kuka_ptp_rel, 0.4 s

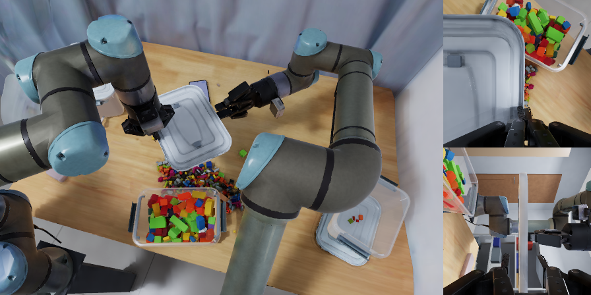R joints 88 -42 50 -9 -45 -89, 529 -52 288, -68 73 0, 0 0 100, 36. L joints 41 -94 97 -93 -90 -92, 400 88 303, 0 0 -100, -68 73 0, 2. Camera 100 -175 897, 46 13 -88, 27 -96 0

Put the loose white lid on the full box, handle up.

R: PTP_REL {A1 0.51, A2 -0.64, A3 1.35, A4 -0.45, A5 0.51, A6 0.11}
R: GRIP(23.6)
L: GRIP(0.0)
